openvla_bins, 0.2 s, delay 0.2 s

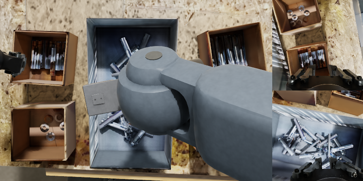R 6 -19 697, -6 -7 100, -19 -98 -8, 17. L -233 -60 667, 0 -7 100, -97 -26 -2, 30. Camera 836, 0 7 -100

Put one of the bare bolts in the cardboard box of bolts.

121 123 145 127 127 128 38 127 128 128 128 127 128 75
